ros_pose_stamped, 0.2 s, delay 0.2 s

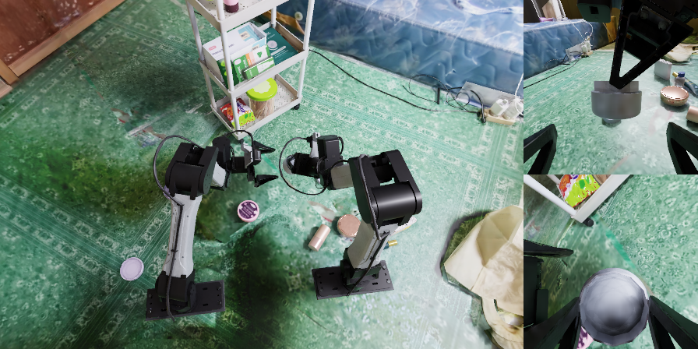R 385 -143 196, 62 39 -68, 2 -87 -48, 59. L 400 -60 181, -1 -100 -10, -99 3 -12, 98. Camera -114 14 1070, 47 -3 -88, -11 -99 -2
right_pose: {position: {x: 0.3847, y: -0.1428, z: 0.1957}, orientation: {x: -0.913, y: 0.072, z: -0.321, w: 0.240}}
right_gripper: {position: 0.0589}
left_pose: {position: {x: 0.4002, y: -0.0605, z: 0.1814}, orientation: {x: 0.488, y: -0.557, z: 0.499, w: 0.450}}
left_gripper: {position: 0.0975}

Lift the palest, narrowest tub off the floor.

right_pose: {position: {x: 0.3847, y: -0.1428, z: 0.1957}, orientation: {x: -0.913, y: 0.073, z: -0.321, w: 0.240}}
right_gripper: {position: 0.0179}
left_pose: {position: {x: 0.3980, y: -0.0866, z: 0.1723}, orientation: {x: 0.502, y: -0.549, z: 0.497, w: 0.447}}
left_gripper: {position: 0.0982}
